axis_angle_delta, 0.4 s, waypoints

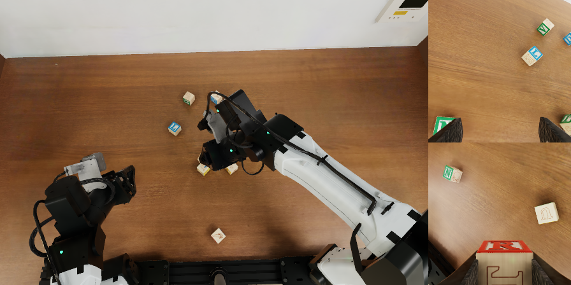R 271 36 185, 8 56 -83, 46 -76 -47, 30. L 249 257 149, 78 -15 -61, 10 -92 37, 59. Camera 69 30 787, 37 -2 -93, -3 -100 1

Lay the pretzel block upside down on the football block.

right position: 0.2 -0.6 -6.9; rotation: -0.67 -0.63 0.39 19.4; gripper: 1.9
left position: -0.9 2.3 -4.5; rotation: 0.66 0.74 -0.11 19.8; gripper: 6.0
